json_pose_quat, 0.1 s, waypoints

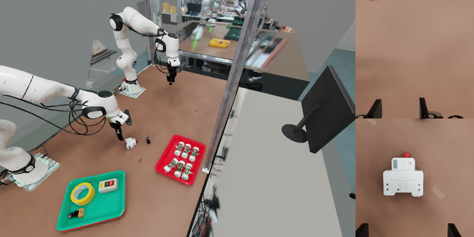R 391 -116 146, -1 2 -100, 74 -68 -2, 87. L 521 413 307, -1 0 -100, -1 -100 0, 46. Camera 1007 -563 968, -29 65 -70, 91 42 2
{"right": {"position": [0.391, -0.116, 0.146], "rotation": [0.010, -0.915, -0.402, 0.001], "gripper": 0.087}, "left": {"position": [0.521, 0.413, 0.307], "rotation": [0.002, 1.000, -0.006, -0.006], "gripper": 0.046}}

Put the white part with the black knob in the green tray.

{"right": {"position": [0.398, -0.092, 0.124], "rotation": [-0.002, -0.919, -0.394, 0.000]}, "left": {"rotation": [0.007, 1.000, -0.007, -0.007]}}
